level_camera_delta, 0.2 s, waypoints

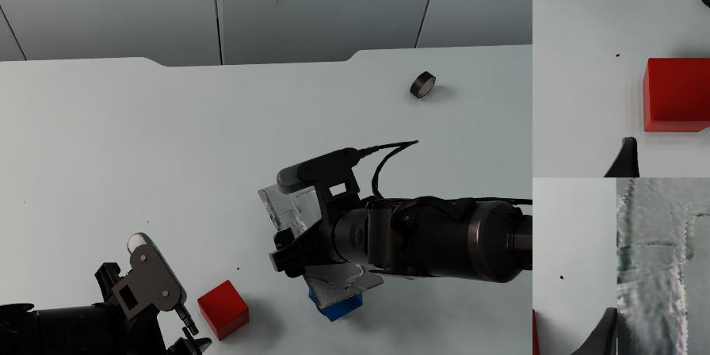R 68 569 304, -21 86 46, 91 1 41, 89. L -100 583 198, 52 77 36, 58 -1 -81, 72. Camera 667, 0 82 57, 100 0 0

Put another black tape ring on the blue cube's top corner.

R503505501499501499510 L501498501501500500501
